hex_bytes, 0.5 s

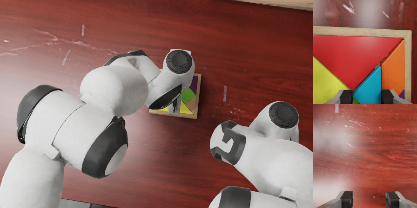R 289 1124 272, 0 100 0, 99 0 -11, 39. L 68 1197 482, 3 99 14, 12 -14 98, 32. Camera 1226, 0 94 33, 100 0 0

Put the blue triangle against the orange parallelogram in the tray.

8008008008008008007907FF802807800800800AAF
